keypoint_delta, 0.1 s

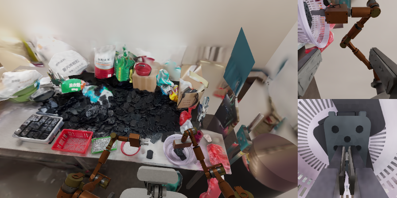R 309 1254 576, -1 100 0, 99 1 14, 2. L 0 1112 566, 99 0 -16, 0 -100 1, 51. Camera 1322, 1 71 70, 100 -1 0

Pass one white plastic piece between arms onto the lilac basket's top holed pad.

R500500500505501501496501500 L502500499500505498500496499
